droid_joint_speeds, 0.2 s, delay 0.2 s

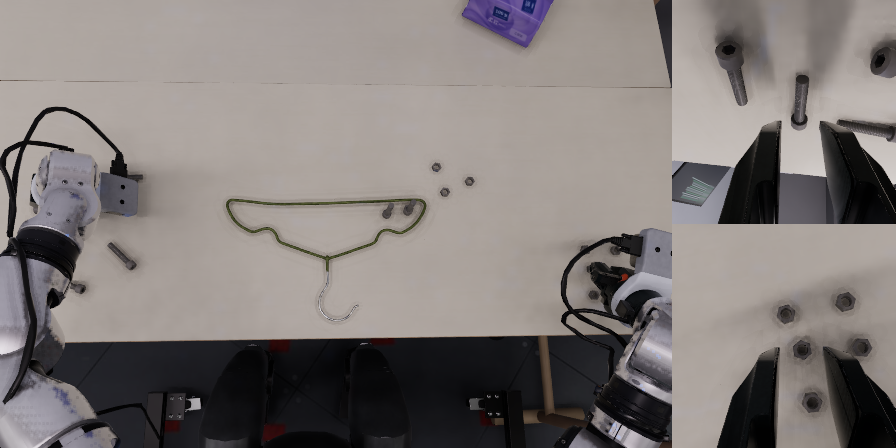R joints -26 -45 -18 15 3 70 39, 325 -364 44, 58 -3 -82, -7 -100 -1, 25. L joints -60 62 -74 42 20 18 -69, 299 407 36, -2 50 -87, -98 -18 -8, 22. Camera 151 24 719, 26 -1 -97, 15 -99 5

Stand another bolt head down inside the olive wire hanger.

[0.00, 0.00, 0.00, 0.00, 0.00, 0.00, 0.00, 0.70, 0.00, -0.07, 0.00, 0.17, 0.00, -0.08, 0.04, 0.74]
